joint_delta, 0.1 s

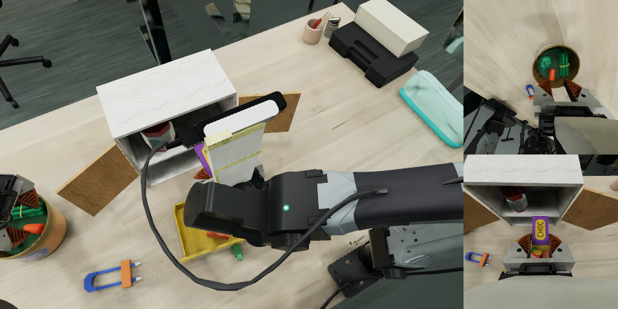R joints 58 82 55 -32 42 48, 283 -29 143, 76 -3 -65, -3 -100 1, 51. L joints 15 115 101 -76 3 -45, 374 337 112, 2 -4 -100, 86 -51 4, 43. Camera 66 58 659, 41 -21 -89, -46 -89 0

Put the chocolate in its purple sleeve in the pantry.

R500500500500500500498 L508509499503476502500
